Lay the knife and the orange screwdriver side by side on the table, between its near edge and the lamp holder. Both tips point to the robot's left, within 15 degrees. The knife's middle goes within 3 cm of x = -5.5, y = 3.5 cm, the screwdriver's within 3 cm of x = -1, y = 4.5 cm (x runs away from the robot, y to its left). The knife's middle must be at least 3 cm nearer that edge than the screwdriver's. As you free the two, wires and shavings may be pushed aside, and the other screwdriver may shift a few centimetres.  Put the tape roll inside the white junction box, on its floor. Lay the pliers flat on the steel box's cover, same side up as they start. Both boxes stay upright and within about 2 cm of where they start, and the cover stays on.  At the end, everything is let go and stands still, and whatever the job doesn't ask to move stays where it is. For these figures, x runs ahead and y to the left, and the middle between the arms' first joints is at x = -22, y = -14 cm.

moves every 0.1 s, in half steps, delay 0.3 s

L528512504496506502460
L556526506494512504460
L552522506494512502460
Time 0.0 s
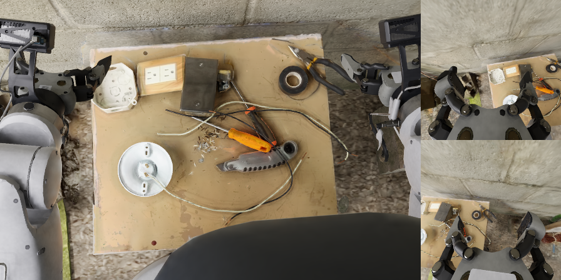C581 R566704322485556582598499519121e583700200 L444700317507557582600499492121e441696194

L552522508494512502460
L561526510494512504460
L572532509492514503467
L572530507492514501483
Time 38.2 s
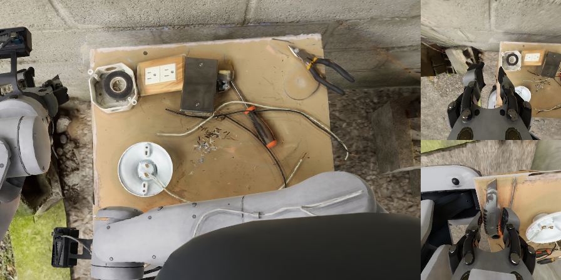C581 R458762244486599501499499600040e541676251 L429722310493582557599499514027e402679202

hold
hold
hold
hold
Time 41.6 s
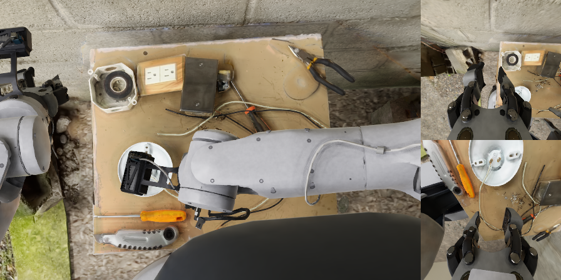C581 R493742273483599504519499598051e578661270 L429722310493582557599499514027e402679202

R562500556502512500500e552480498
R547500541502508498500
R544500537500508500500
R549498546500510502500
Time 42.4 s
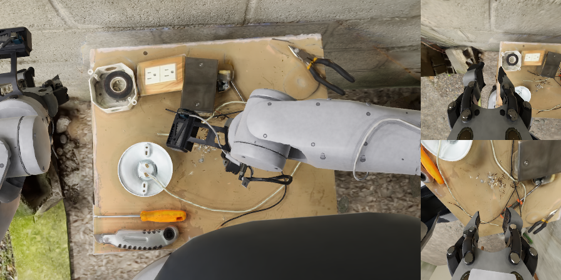C581 R511743288483598506529499596051e594657268 L429722310493582557599499514027e402679202

R562500556502512500500
R547498541500510500500
R543498539500510500500e525502486
R551498546502510502500e527502484
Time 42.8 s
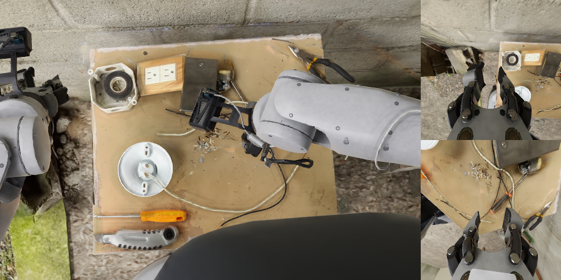C581 R520743296482598508533499594051e600655266 L429722310493582557599499514027e402679202

R563502551500512500500
R546502535500508500500
R543500539502508500500
R553500546502510502500
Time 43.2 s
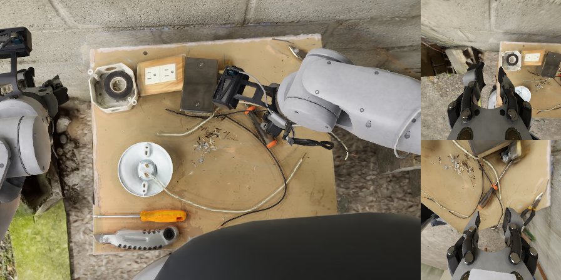C581 R529743304482598509539499592051e604655264 L429722310493582557599499514027e402679202

R564500557502514500500
R545498539500510500500
R542504537500508500500
R549514544502510502500
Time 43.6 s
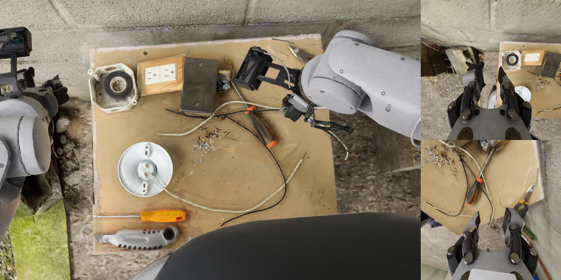C581 R539744312482598510544499590051e607654262 L429722310493582557599499514027e402679202

R559518548502512500500e507512490
R544514533500508500500
R532518524500508500500
R529522522500508500500
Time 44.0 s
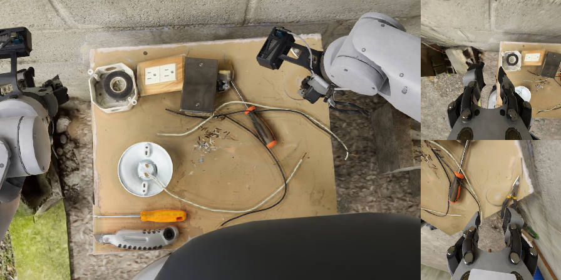C581 R547746320482598512548498587051e609654262 L429722310493582557599499514027e402679202

R525522518
R517518515500504500500
R513514513
R511512509500502500500
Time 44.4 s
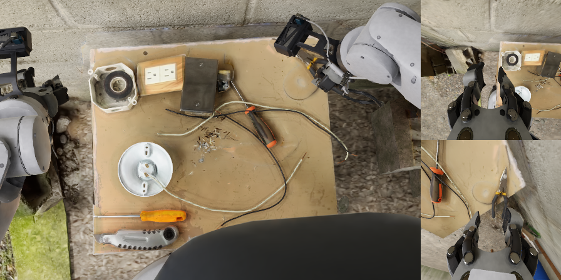C581 R553750324482598512552499585051e608656261 L429722310493582557599499514027e402679202

R512510507
R512510507500504500500
R509510509
R509510509
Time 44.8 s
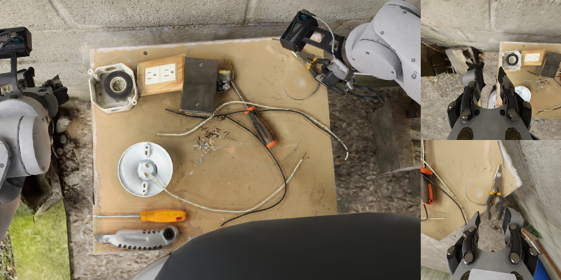C581 R555752327482597513553499585051e607657261 L429722310493582557599499514027e402679202

R506506504
R504502502
hold
hold
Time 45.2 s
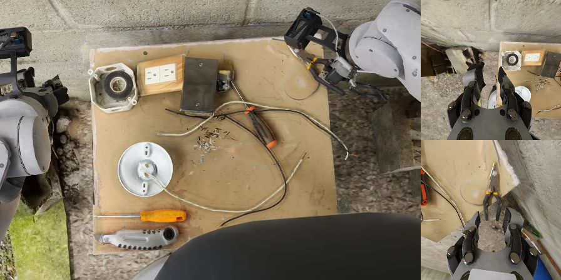C581 R557754328482597513555499584051e607657261 L429722310493582557599499514027e402679202

hold
R502518498500502500511
R502530498500502500510
R502536494498502500506
R500524496
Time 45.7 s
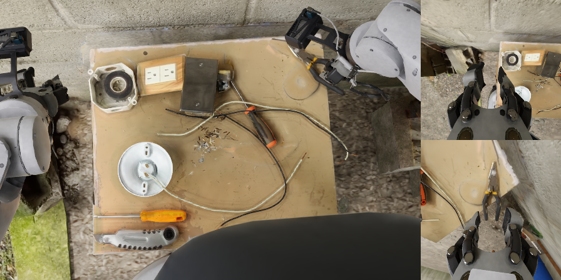C581 R557755328482597514555498583055e606658261 L429722310493582557599499514027e402679202

R500518498
R500516498
R500518498
R502518498
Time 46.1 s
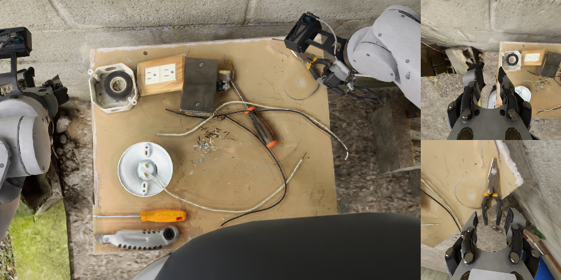C581 R558760328482597513556499583060e604660262 L429722310493582557599499514027e402679202

R502516498
R500516498
R500512500
R500506500
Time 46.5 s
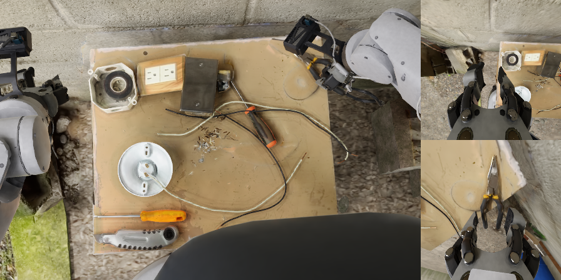C581 R558763328482597513556499583060e603661262 L429722310493582557599499514027e402679202

hold
hold
hold
R500500498500500500460
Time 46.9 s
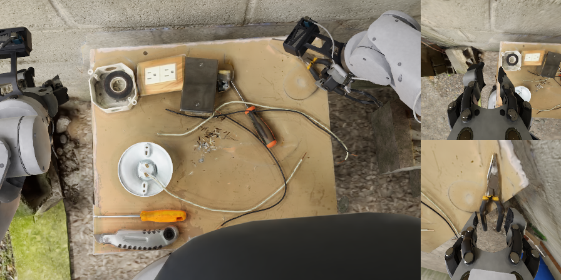C581 R558765328482597513556499583060e602662262 L429722310493582557599499514027e402679202

R500500498500500500460
R500500500500500500460
R502500500500500500460
R502500500500500500460
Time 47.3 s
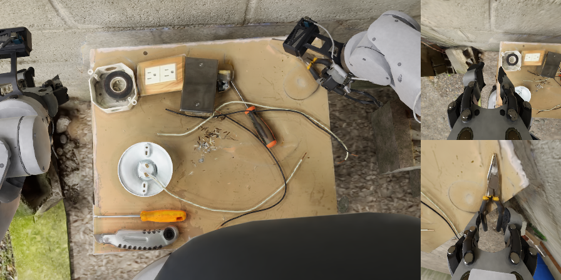C581 R558765328482597513556499583046e602662262 L429722310493582557599499514027e402679202

R500500500500500500460
R488482497
R478462492
R464448493
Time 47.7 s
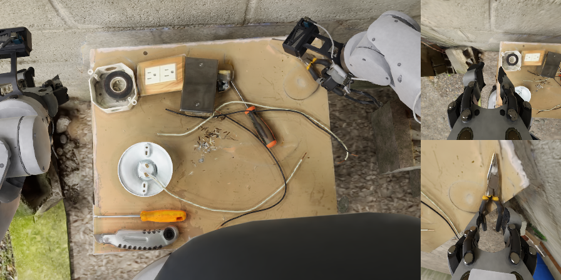C581 R558765328482597513556499583046e602662262 L429722310493582557599499514027e402679202

R462444497
R458444495
R458444495
R456446495
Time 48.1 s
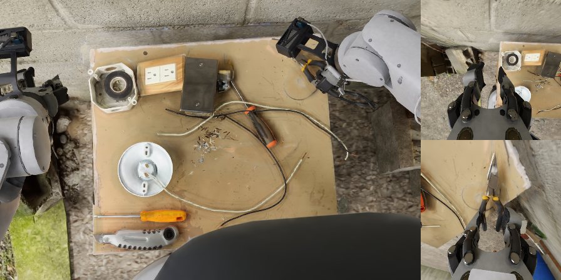C581 R552758325482598512556500583046e604660262 L429722310493582557599499514027e402679202

R458446495
R474464498
R490484503e502504496
R500494504e502508496
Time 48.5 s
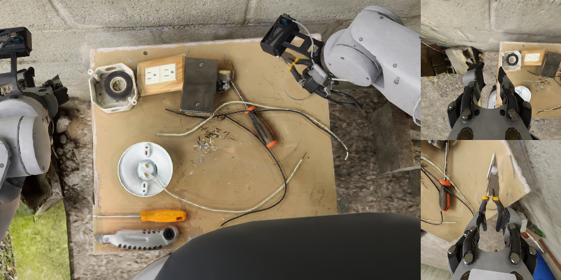C581 R544748322483598512556500583046e605657262 L429722310493582557599499514027e402679202

hold
hold
hold
R470498496500514500490
